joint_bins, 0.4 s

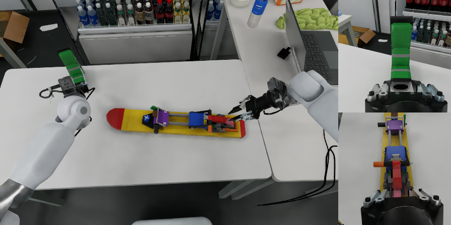R joints 23 38 -73 66 43 -6 -67, 565 -217 98, 4 61 -79, 100 -9 -2, 30. L joints 11 -43 27 -77 -92 23 -50, 735 412 100, 74 28 -61, 36 -93 1, 45. Camera 168 37 896, 47 -1 -88, -3 -100 0

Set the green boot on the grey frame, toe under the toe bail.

129 128 127 128 129 128 128 81 124 122 131 140 132 129 133 129
